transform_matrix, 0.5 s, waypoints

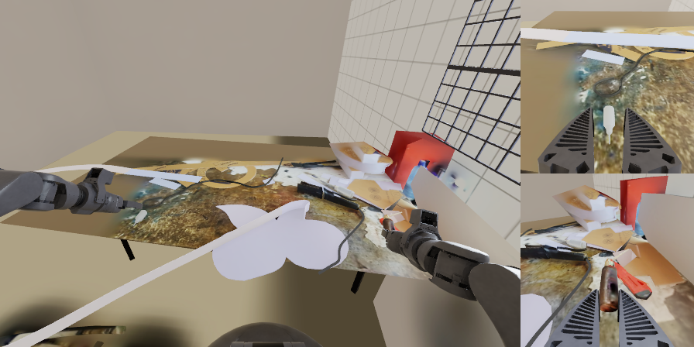R 385 -413 74, 78 -24 -57, -35 -93 -9, 33. L 507 512 89, 71 -4 -70, -7 -100 -1, 55. Base. Camera -119 26 599, 86 0 -50, 0 -100 1
right matrix: 0.512 -0.355 0.782 0.385 -0.273 -0.931 -0.244 -0.413 0.815 -0.089 -0.573 0.074; gripper: 0.033
left matrix: 0.703 -0.067 0.708 0.507 -0.052 -0.998 -0.042 0.512 0.710 -0.007 -0.705 0.089; gripper: 0.055
base: 0.000 0.000 0.000

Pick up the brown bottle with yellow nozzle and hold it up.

right matrix: 0.509 -0.358 0.783 0.386 -0.273 -0.929 -0.248 -0.413 0.816 -0.088 -0.571 0.075; gripper: 0.000
left matrix: 0.703 -0.067 0.708 0.506 -0.052 -0.998 -0.043 0.513 0.710 -0.007 -0.705 0.089; gripper: 0.056
